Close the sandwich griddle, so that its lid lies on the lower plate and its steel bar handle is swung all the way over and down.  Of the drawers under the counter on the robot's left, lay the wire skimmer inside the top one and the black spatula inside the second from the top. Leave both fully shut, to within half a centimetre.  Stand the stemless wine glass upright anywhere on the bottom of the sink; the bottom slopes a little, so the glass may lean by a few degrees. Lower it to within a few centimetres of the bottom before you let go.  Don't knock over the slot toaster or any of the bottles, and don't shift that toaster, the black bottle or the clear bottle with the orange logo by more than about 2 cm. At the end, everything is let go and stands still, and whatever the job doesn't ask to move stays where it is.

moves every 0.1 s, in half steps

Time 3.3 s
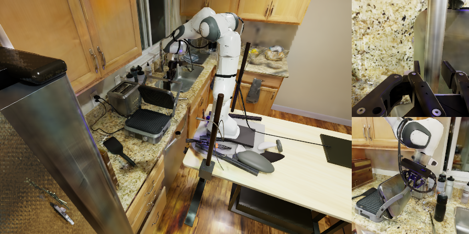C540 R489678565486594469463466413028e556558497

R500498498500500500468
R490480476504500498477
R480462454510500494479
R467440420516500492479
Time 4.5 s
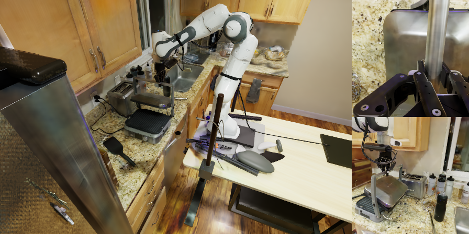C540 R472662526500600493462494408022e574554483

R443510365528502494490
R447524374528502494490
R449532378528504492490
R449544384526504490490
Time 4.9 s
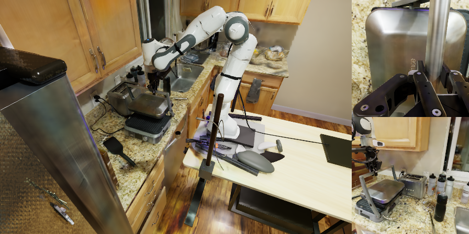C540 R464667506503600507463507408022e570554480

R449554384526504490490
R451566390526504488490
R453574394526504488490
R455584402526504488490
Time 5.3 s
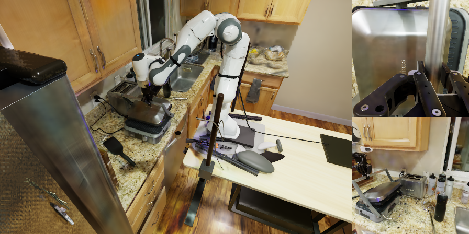C540 R458677489507598519463520409022e558556478

R457590408526504488490
R461588424524504488490
R467584436522504490490
R472564454518504492490
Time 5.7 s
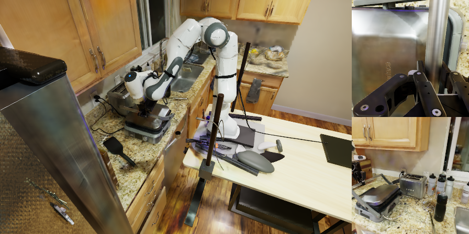C540 R453692478512595529464531412022e542560477

R478548468514504494490
R484526480512504496490
R486512488510502496490
R488502494510502498490
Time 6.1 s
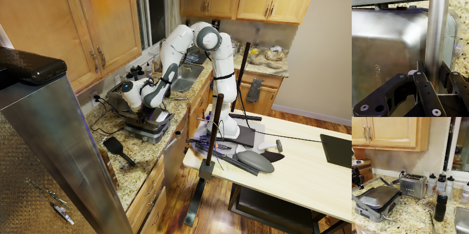C540 R452699474514594531465535413022e534564476

R488498496510502498490
R488498496512502500490
R488498494512502500490
R488502492512502500490
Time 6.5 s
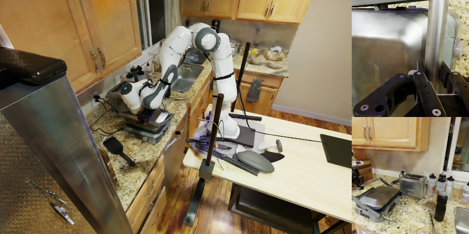C540 R452700474515593533465537414022e532565476

R486508490510502500490
R486508490508502500490
R486508490508502500490
R486508490506500500490
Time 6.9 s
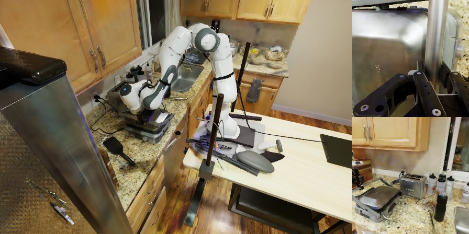C540 R452700474516592535465538415022e532565476

R486508490506500500490
R486508490
R486508490
R486508490
R486508490
R486508488506500502524
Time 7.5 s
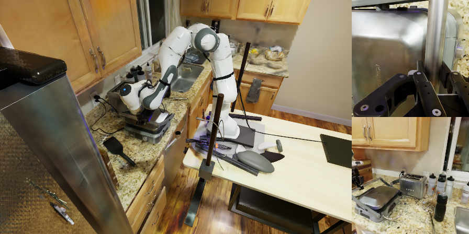C540 R452700474516592535465539415022e531565476

R486508488506500502524
R482480478506500502524
R476452472506500502515
R490416458504488502506
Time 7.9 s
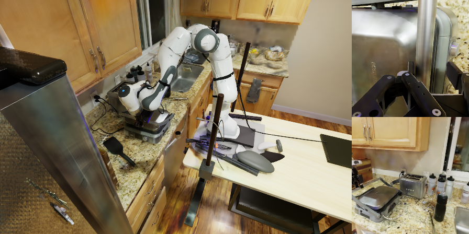C540 R450699470515592536466539415046e532565475

R508390446504476502500
R541398436500456506500
R575416439500440506500
R602442449500430506500
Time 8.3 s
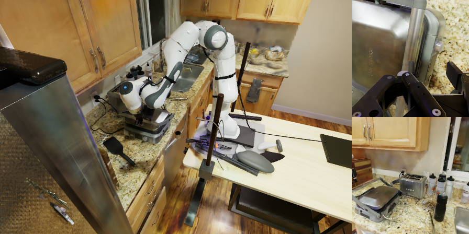C540 R452687459506592538483538409046e541561472

R614462461500424508500
R614472471500422512500
R612474475500420512500
R610472475500420514500
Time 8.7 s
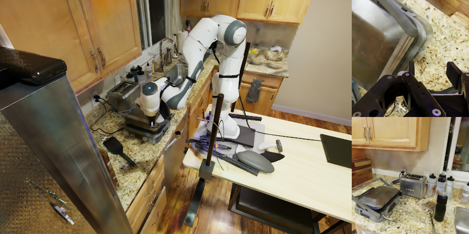C540 R466685450489593535517536408046e560556472

R610472473500420514500
R608472471500420514500
R606474469500420514500
R602486463500420514500
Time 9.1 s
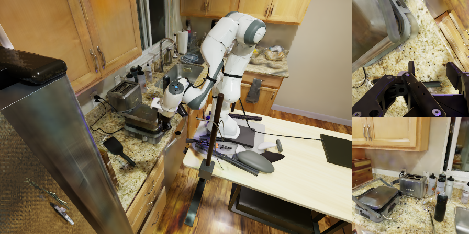C540 R480683441472593526550537422046e579555475

R600496455500422514500
R587528439506426512500
R575556425510430512500
R541592416516448510500
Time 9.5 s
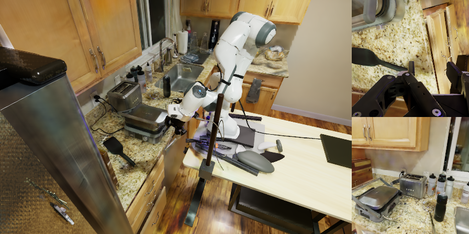C540 R492687430459590516573543447046e587556476

R515620412518468506500
R487644408518486500500
R471654394514498494500
R469618406506504490500e204542483
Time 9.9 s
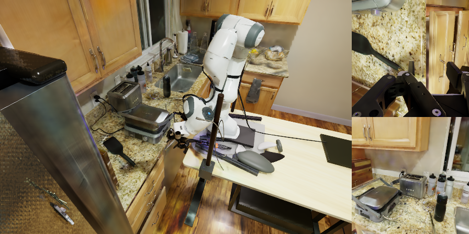C540 R492702422450584523575555462046e566557464

R475630394504506488500e198584487
R475648398510506490500
R469660400516506494500
R469674398518506496500
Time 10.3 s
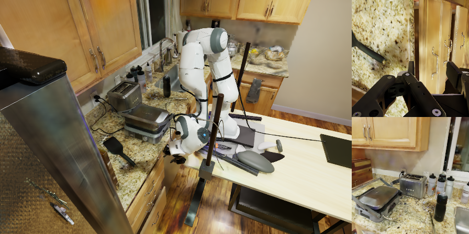C540 R488718408452583528575555464046e530569460

R459682406518506496500
R449684414518506498500
R435678429516504500500
R423670441514504502500
